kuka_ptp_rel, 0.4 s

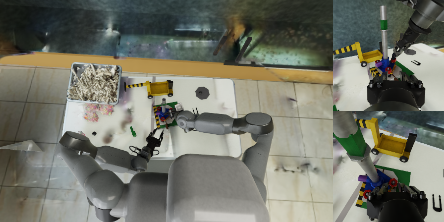R joints 5 64 -81 90 107 -14 41, 501 17 104, 44 24 -86, 47 -88 -1, 31. L joints 14 -44 95 -107 -52 -28 -62, 360 83 145, 84 -33 -43, -37 -93 0, 37. Camera 70 47 1388, 32 0 -95, 5 -100 1

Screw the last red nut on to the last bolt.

R: PTP_REL {A1 6.92, A2 -2.45, A3 -7.69, A4 -3.99, A5 -17.40, A6 -6.42, A7 -28.38}
R: GRIP(37.5)
L: GRIP(37.4)
